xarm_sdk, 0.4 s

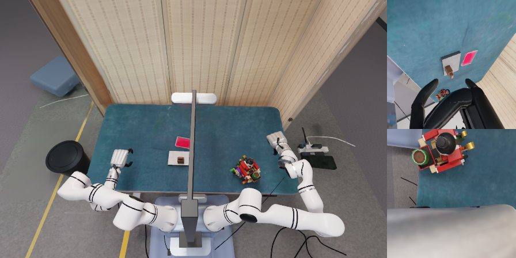R 347 -457 322, -5 8 -100, 99 14 -4, 64, tips -29 84 133, -42 135 149, -35 73 84, -48 74 69, -61 80 56. L 349 352 213, 31 -64 -70, 90 -4 44, 47, tips 31 86 121, 52 129 139, 44 73 82, 57 75 69, 70 80 55. Camera -156 -2 1303, 54 -1 -84, -1 -100 1
right.set_servo_cartesian([346.8, -457.5, 321.7, -177.7, -4.8, 97.9])
right.set_gripper_position(516)
right.move_thumb(-29.0, 84.1, 133.5)
right.move_index(-42.3, 135.5, 148.6)
right.move_middle(-34.9, 73.5, 83.9)
right.move_ring(-47.6, 74.4, 69.1)
right.move_little(-61.5, 80.5, 55.8)
left.set_servo_cartesian([349.0, 352.4, 212.6, 148.1, 34.4, 68.1])
left.set_gripper_position(386)
left.move_thumb(30.5, 86.2, 121.4)
left.move_index(52.4, 128.6, 139.1)
left.move_middle(44.5, 73.2, 82.3)
left.move_ring(57.3, 75.1, 68.6)
left.move_little(69.9, 80.4, 54.5)

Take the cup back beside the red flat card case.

right.set_servo_cartesian([294.9, -452.8, 300.4, -178.5, -6.0, 108.8])
right.set_gripper_position(494)
right.move_thumb(-28.9, 84.6, 133.1)
right.move_index(-42.3, 134.9, 148.6)
left.set_servo_cartesian([349.2, 352.4, 212.8, 148.0, 34.5, 68.0])
left.set_gripper_position(412)
left.move_thumb(30.4, 86.5, 121.2)
left.move_index(52.4, 128.3, 139.1)
